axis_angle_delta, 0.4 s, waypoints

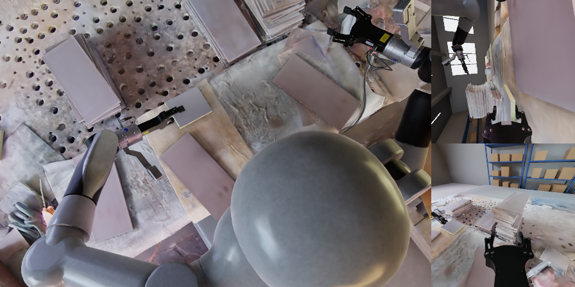R 363 -433 279, 89 36 -26, 37 -93 1, 69. L 410 59 96, 1 -95 -32, 0 32 -95, 52. Camera 134 84 1100, 13 -8 -99, -50 -87 0

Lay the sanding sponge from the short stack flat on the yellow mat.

left position: 0.0 1.2 0.0; rotation: 0.64 0.76 -0.05 0.1; gripper: 5.3
